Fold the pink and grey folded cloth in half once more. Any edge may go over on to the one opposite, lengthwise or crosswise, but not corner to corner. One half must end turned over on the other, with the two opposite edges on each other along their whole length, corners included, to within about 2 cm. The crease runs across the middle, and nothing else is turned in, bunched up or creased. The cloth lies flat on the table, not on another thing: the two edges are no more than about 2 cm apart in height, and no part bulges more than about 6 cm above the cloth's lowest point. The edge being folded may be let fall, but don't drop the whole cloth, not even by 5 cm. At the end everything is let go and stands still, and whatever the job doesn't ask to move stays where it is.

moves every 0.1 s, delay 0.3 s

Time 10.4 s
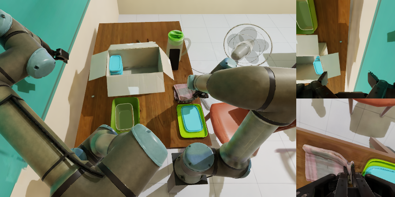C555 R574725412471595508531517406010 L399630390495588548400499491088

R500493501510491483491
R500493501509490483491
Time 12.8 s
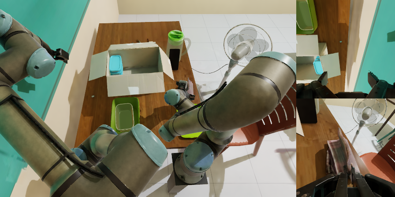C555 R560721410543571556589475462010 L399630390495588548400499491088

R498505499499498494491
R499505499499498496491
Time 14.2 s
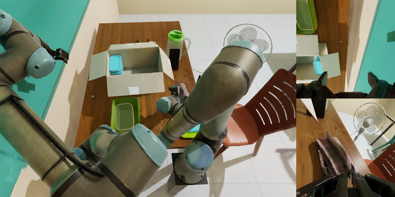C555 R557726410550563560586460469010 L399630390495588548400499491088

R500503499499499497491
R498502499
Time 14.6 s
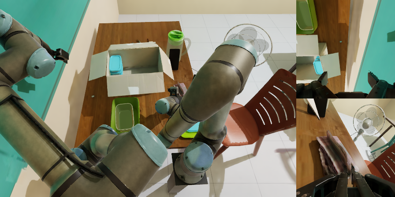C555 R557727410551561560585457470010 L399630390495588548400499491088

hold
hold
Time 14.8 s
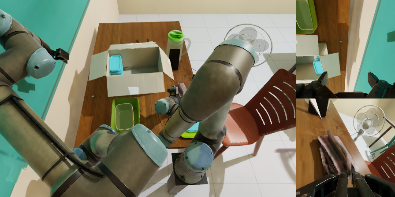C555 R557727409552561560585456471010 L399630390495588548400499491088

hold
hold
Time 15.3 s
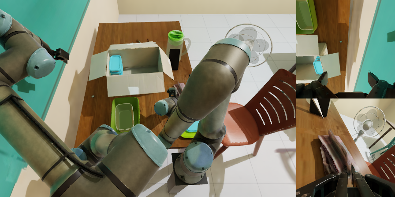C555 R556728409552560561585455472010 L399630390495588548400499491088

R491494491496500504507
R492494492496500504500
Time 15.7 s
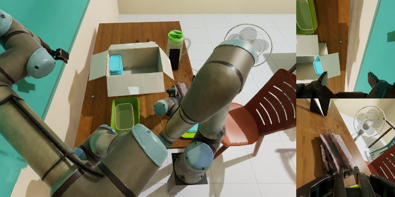C555 R556727408552561560585455473027 L399630390495588548400499491088

R493486493494501506500
R495490495495500504500
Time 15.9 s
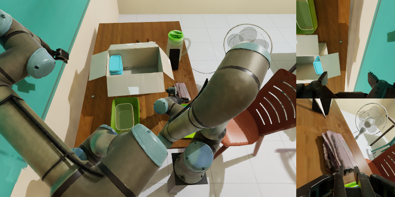C555 R554726406551564558586456474027 L399630390495588548400499491088

R498489497495500504513
R501488499495500504513
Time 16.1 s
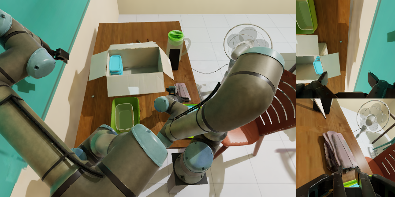C555 R554725405549567556587457475031 L399630390495588548400499491088

R503484499494500506512
R503484499494500505500
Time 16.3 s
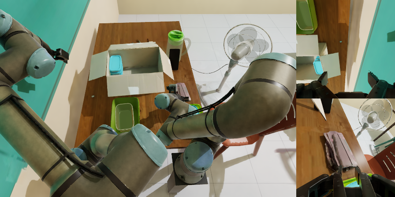C555 R552722404547570554588459476031 L399630390495588548400499491088

R502489499496500504500
R503490500496500503513
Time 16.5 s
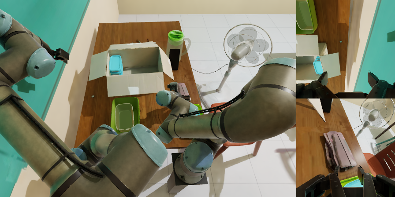C555 R553720404545574551589461478044 L399630390495588548400499491088

R505489500496500504513
R507485501495500505512
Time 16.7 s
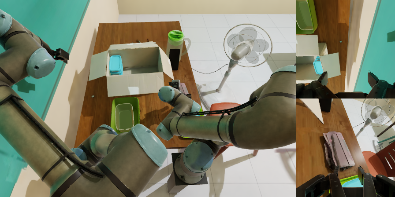C555 R553717404542577548591463479045 L399630390495588548400499491088

R506485501495500505500
R505488501495500504500
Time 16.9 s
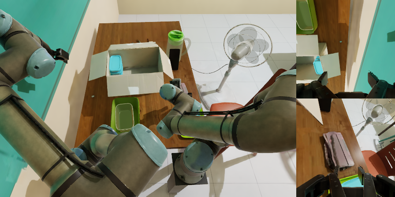C555 R554715404541579546591464480051 L399630390495588548400499491088

R502494500497500502500
hold
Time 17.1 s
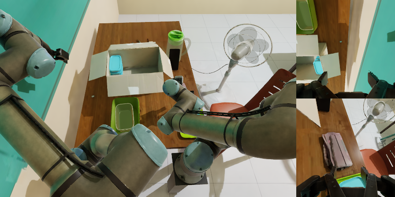C555 R555713404538581544592467481058 L399630390495588548400499491088

hold
hold
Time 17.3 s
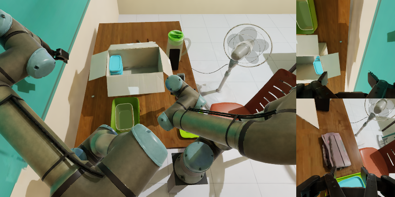C555 R556710404536584541593468482058 L399630390495588548400499491088

hold
hold
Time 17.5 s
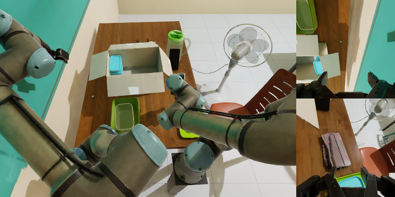C555 R556710404536584541593468483058 L399630390495588548400499491088

hold
hold
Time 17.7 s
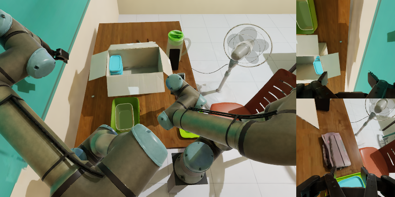C555 R556710404536584541593468483058 L399630390495588548400499491088

hold
hold
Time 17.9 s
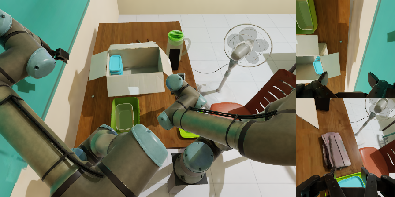C555 R556710404536584541593468482058 L399630390495588548400499491088

hold
hold
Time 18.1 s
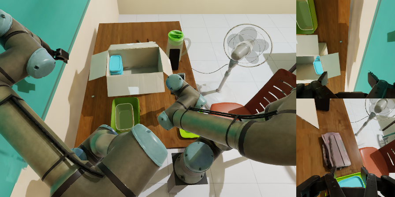C555 R556710404536584541593468482058 L399630390495588548400499491088

hold
hold
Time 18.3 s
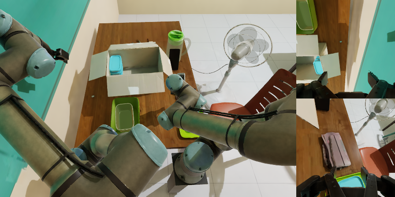C555 R556710404536584541593468482058 L399630390495588548400499491088

hold
hold
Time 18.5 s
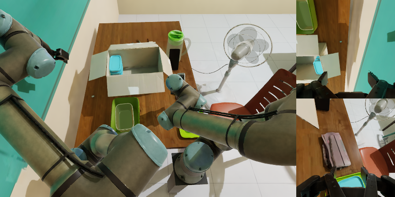C555 R556710404536584541593468482058 L399630390495588548400499491088

done
